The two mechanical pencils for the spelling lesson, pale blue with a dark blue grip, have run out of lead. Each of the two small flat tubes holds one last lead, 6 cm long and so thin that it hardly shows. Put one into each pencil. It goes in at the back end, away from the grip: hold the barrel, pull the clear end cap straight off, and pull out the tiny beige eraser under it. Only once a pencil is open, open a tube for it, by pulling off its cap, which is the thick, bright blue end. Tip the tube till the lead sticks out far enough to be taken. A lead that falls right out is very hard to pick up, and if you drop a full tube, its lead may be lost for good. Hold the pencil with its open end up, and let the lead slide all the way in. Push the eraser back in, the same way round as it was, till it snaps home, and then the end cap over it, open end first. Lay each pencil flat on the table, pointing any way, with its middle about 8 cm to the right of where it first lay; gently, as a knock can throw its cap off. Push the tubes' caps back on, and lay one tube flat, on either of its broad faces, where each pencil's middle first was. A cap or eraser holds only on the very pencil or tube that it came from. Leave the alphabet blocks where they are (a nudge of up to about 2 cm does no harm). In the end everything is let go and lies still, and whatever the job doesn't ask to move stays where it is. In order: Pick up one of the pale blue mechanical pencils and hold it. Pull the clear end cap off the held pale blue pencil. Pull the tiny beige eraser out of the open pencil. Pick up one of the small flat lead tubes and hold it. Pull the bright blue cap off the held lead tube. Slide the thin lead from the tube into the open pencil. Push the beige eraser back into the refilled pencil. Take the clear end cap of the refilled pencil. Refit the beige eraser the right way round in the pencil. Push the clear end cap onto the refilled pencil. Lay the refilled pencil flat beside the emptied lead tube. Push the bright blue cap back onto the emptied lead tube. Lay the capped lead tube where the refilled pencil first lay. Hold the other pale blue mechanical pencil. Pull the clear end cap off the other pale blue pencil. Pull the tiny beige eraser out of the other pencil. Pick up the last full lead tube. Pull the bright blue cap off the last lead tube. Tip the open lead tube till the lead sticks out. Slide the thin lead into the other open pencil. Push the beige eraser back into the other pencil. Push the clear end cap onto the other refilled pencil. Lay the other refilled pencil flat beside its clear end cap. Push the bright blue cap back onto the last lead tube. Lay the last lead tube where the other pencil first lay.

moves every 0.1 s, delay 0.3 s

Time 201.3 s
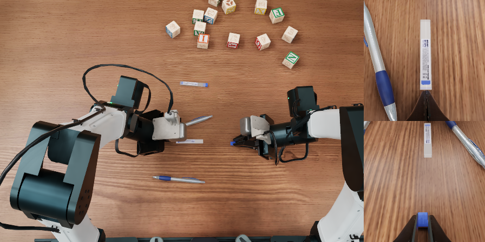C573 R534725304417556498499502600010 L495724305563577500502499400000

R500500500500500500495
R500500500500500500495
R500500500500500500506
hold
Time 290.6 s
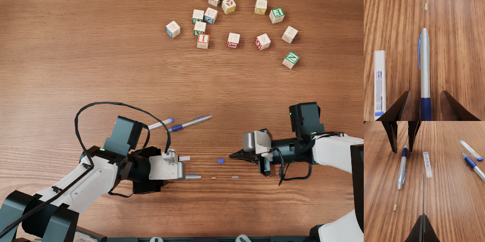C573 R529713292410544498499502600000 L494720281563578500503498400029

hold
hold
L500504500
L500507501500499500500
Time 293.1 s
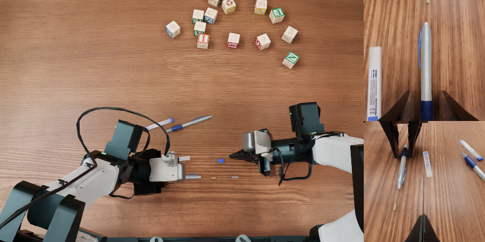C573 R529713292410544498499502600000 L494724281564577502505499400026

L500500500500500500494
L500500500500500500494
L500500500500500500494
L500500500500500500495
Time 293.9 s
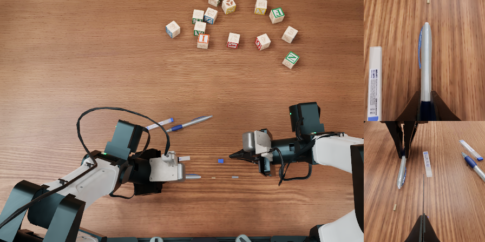C573 R529713292410544498499502600000 L494724281564577502505499400011

L500500500500500500507
hold
hold
hold
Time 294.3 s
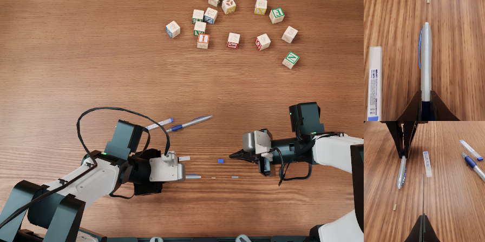C573 R529713292410544498499502600000 L494724281564577502505499400010

hold
R500498500499500496500 L500495500
R501495500497500492500 L501491499499501498500
R502485505499500485500 L503479509501502490500
R501475511503500479500 L506468521503502482500
R500468516505499474500 L509461538507502471500
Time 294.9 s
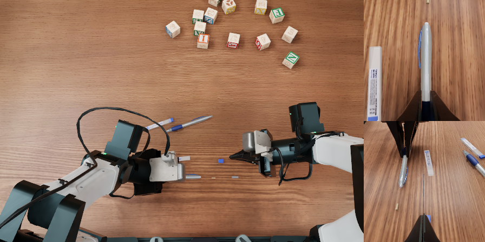C573 R529713291411546497499505600000 L494724280564577501505497400010

R501468517505499471500 L511462544507503463500
R503469519505500469500 L511470542506504460500
R504469519506500469500 L511473541506504459500
R502470520507500471500 L509477530505503467500
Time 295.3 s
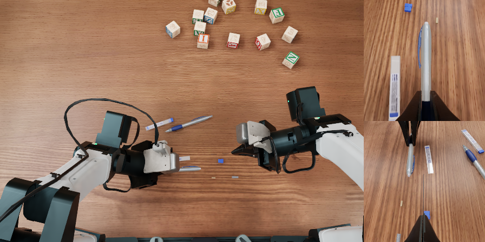C573 R530706293420560494499509600000 L494718285573569501506495400010

R500472520508501474500 L507480522504502474500
R496484517507501481500 L504483513503501484500
R494496513504502487500 L502488509501501490500
R492507506501502492500 L500490507501500494500
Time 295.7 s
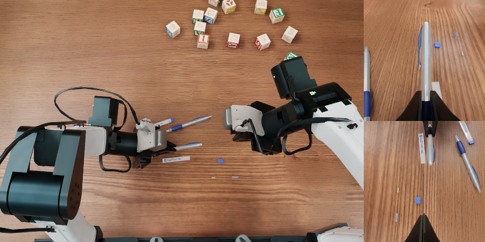C573 R530695297442581492497507600000 L496715297592539502505495400010

R490509503500502495500 L499493507502500496500
R491507500500501497500 L499494506502500497500
R492505501 L499495507
R494503500 L499496505
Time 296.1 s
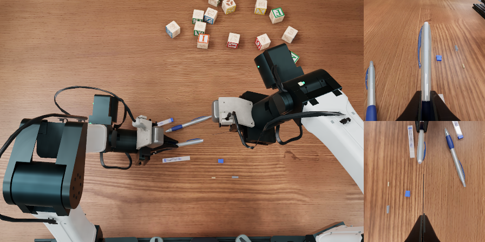C573 R528691302456590496497503600000 L497712299596528501503496400010

R495503500 L499498502
R496502500
R496502500
R496502500
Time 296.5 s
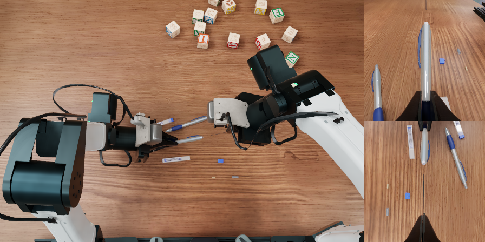C573 R527692302457590497498503600000 L497711301597526502503497400010

R496502500
R498502500
hold
hold
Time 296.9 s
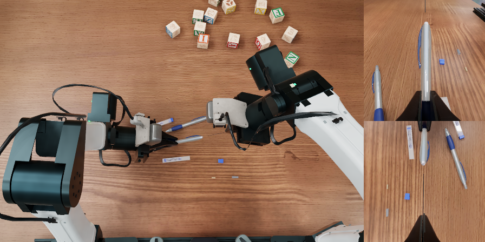C573 R526692302457590497498503600000 L497711301597525502503498400010

hold
hold
R499502499
R498502499
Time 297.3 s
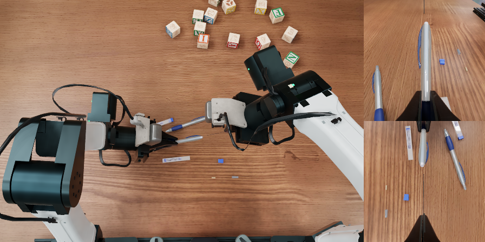C573 R526692302457590497498502600000 L497711301597525502503498400010

R498503498
R499503498
R500503498
R501503498
R501503498
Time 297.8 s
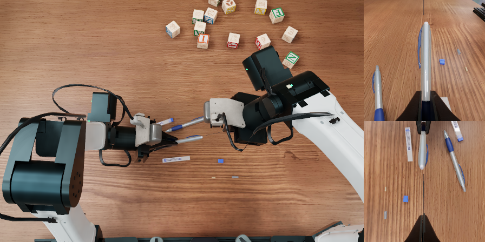C573 R525692302457590498498502600000 L497711301597525502503498400010

R501503498
R501503498
R501503498
R500502499
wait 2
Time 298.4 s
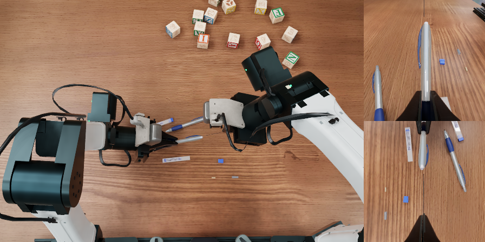C573 R525693302457590497498502600000 L497711301597525502503498400010

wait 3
R498501500
R497502500
R497503499
R497503499
R497502499
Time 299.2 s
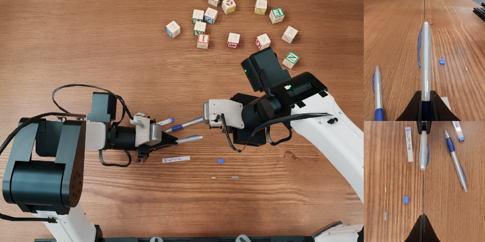C573 R524693302457590497498502600000 L497711301597525502503498400010

R497502500
R497502500
hold
hold
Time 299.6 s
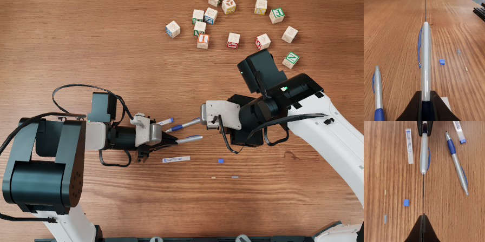C573 R523694301457590497498502600000 L497711301597525502503498400010

hold
hold
hold
R499501500
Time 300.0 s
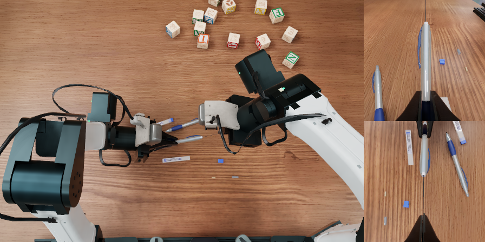C573 R522695302457590497498502600000 L497711301597525502503498400010

R498502500
R497502499
R498501499
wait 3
R499501501
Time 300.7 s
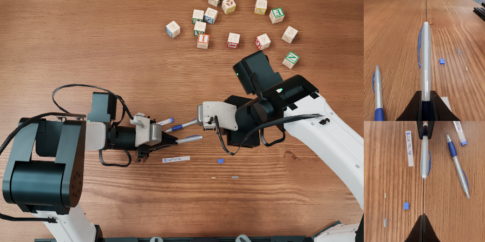C573 R522695301458591497498502600000 L497711301597525502503498400010

R497502501
R495503501
R494504500
R494504500
R494505500
R494505500
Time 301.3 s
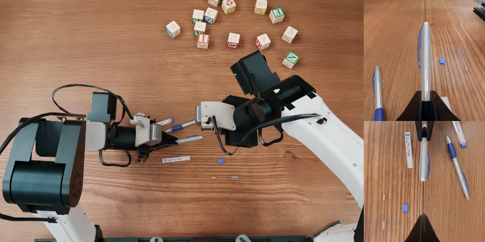C573 R520696302457590497498502600000 L497711301597525502503498400010

R494505500
R496504499
R496505499
R495505499
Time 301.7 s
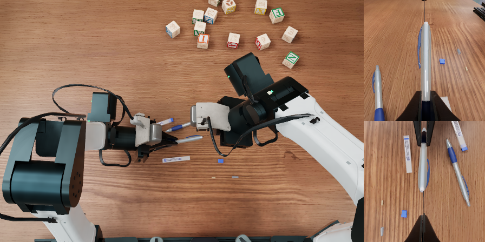C573 R518698302457590497498502600000 L497711301597526502503498400010

R496504499
R498502499
hold
hold
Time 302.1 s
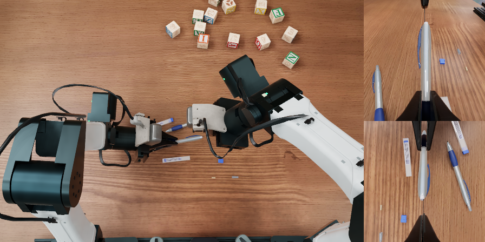C573 R516699301457590497498502600000 L497711301597526502503498400010

hold
R500500500500500500522
R500500500500500500522
R500500500500500500513
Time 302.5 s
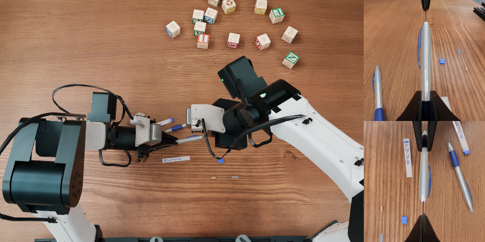C573 R516699301458591497498502600000 L497711301597526502503498400010

hold
hold
hold
hold
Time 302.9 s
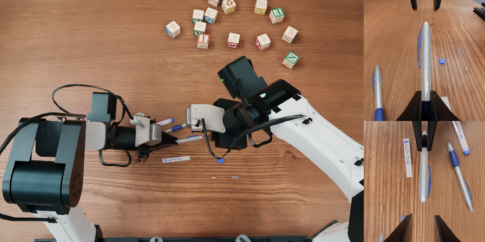C573 R516699301458591497498502600021 L497711301597526502503498400010

hold
R502499500
R504498500
R507495500
R510493500
R508493500
R506493502
R504492502
R504492502
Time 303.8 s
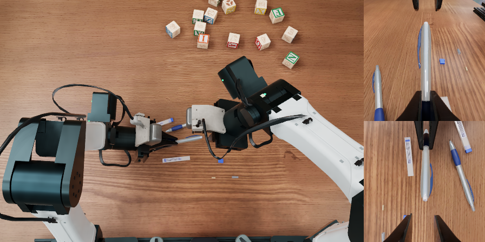C573 R517700301459591496499504600021 L497711301597526502503498400010

R504492502
R504492502
R502492502
R500493501
R499495501
